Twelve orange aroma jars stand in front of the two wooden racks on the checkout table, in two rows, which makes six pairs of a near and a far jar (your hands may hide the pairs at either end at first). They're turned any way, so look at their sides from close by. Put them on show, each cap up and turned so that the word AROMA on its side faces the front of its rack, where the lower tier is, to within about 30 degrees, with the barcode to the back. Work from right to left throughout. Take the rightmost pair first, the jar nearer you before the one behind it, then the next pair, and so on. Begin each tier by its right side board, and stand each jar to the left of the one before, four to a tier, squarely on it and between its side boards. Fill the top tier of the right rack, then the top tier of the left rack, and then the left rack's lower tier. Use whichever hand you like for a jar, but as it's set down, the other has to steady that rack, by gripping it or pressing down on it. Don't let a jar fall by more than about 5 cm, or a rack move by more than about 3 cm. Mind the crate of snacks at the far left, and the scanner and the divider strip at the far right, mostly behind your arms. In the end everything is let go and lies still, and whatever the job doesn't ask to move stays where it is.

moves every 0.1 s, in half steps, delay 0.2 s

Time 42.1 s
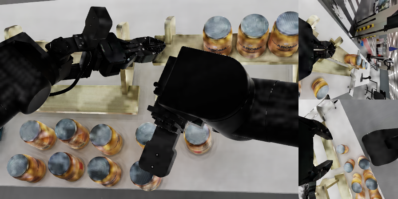C566 R492679306505599516408498538085e559582262 L473677355576555535542501409000e379613265

R497536492500488500500 L491524489
R500530500502490500500 L489524489
R502526498500492498500 L491524489
R502522498500494498500 L491524489
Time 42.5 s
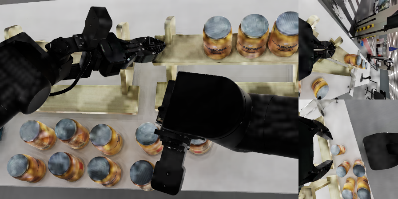C566 R491686304504598517404498529085e559584261 L473677355576555535542501409000e379613265

R500518500e497514496 L489524489
R500516498500496500500 L489524489
R498516498500494500500 L491524489
R498516502 L491524489497500504500
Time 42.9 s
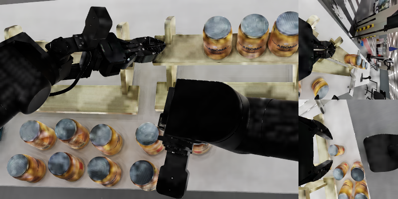C566 R492689303504598517404499526085e558586261 L473677355576555535542501409000e379613265

R500512500 L491524489
R502506500 L489524489
L489524489
L491524489
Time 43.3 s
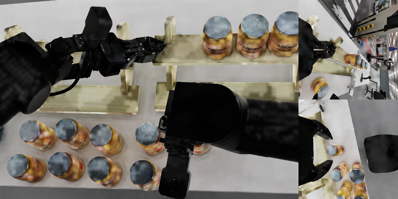C566 R491691303504598518403499524085e557587262 L473677355576555535542501409000e379613265

L491524489497500504500
L491524489497500504500
L489524489497500504500
L489524489497500504500
L491524489
R498514502 L491526489497500504500
R499528504 L489528489497500504500
R501542504 L489530489497500504500
R503546506 L491530489495498505500
R504536503 L491530489495498505500
